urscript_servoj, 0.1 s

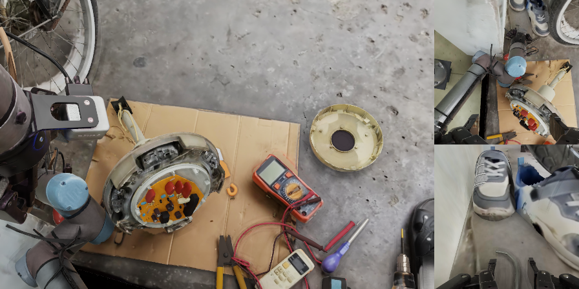R joints -21 -166 -39 -15 107 -193, 428 629 24, -1 78 -62, 100 1 0, 42. L joints -78 -83 -67 -118 95 93, 410 281 533, 2 9 -100, 98 18 4, 88. Camera 338 9 1035, 36 16 -92, 40 -92 0
servoj([-0.3726, -2.8936, -0.6784, -0.2682, 1.8731, -3.3760]) # right
rq_move(133) # right
servoj([-1.3541, -1.4502, -1.1613, -2.0629, 1.6601, 1.6187]) # left
rq_move(0) # left

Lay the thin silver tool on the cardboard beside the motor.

servoj([-0.3717, -2.9023, -0.6737, -0.2559, 1.8815, -3.3789]) # right
rq_move(132) # right
rq_move(1) # left
